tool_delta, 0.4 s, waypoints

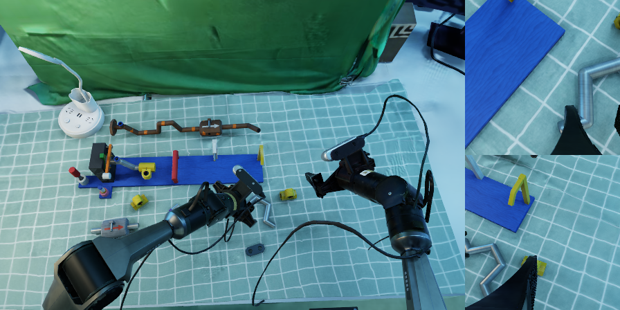R 239 712 308, -30 77 56, 89 1 47, 97. L 44 849 266, 38 86 33, 66 0 -75, 36. Camera 902, 1 90 43, 100 -2 0

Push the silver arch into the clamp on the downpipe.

R500500500500500500501 L498504504500499501501
